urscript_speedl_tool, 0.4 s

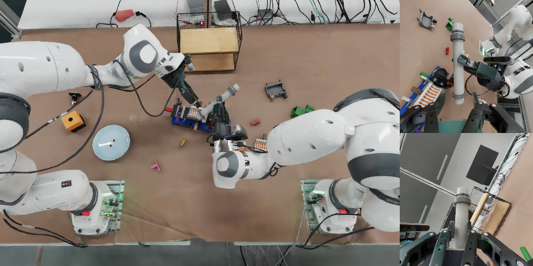R 69 812 428, -1 -6 100, 43 90 6, 28. L -29 797 412, 59 71 -39, 19 -59 -78, 56. Camera 1055, -2 94 33, 100 2 0

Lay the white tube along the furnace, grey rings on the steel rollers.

speedl(in_tool([0.001, 0.001, -0.001, 0.00, 0.00, 0.00]), a=5) # right
rq_move(254) # right
speedl(in_tool([0.000, 0.000, 0.000, 0.00, 0.00, 0.00]), a=5) # left
rq_move(82) # left
